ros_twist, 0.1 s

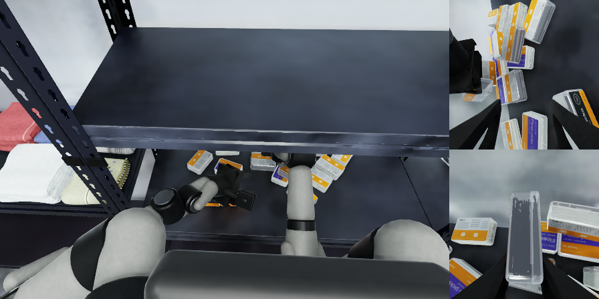R 547 -69 116, 73 23 -65, 15 -97 -18, 29. L 376 11 131, 46 -69 -57, -62 21 -76, 51. Camera -33 41 783, 63 4 -78, 5 -100 -1

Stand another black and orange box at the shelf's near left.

right_twist: {linear: {x: -0.106, y: -0.081, z: 0.009}, angular: {x: 1.08, y: 0.28, z: 0.66}}
right_gripper: {position: 0.000}
left_twist: {linear: {x: -0.010, y: -0.131, z: 0.065}, angular: {x: -0.23, y: -1.14, z: -0.55}}
left_gripper: {position: 0.052}
